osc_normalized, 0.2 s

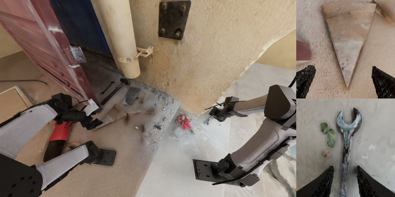R 366 -471 196, 31 -10 -94, -61 -79 -11, 40. L 194 372 377, 31 -24 -92, -62 -78 -1, 94. Camera 24 6 865, 58 10 -81, 10 -99 -5

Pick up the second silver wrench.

[0.002, -0.001, 0.002, 0.000, 0.000, 0.000, 0.15, 0.001, -0.004, 0.000, 0.000, 0.000, 0.000, -1.00]
